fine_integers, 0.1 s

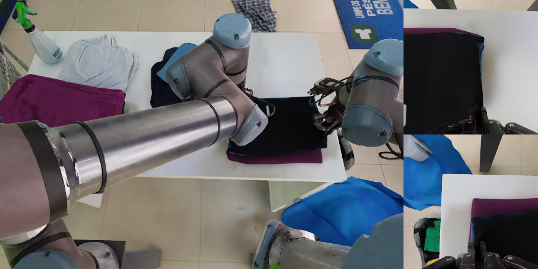R 397 -354 92, 0 -7 -100, -4 100 -7, 9. L 463 -68 91, 1 -7 -100, -5 100 -7, 9. Camera 76 -3 749, 41 3 -91, 3 -100 -2
39709,-35426,9198,-624,31357,-1059,929,46348,-6816,9118,-760,31324,-1093,918

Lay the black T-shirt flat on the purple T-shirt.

39423,-35754,8198,-578,31362,-1061,0,46136,-7062,7825,-668,31404,-981,26
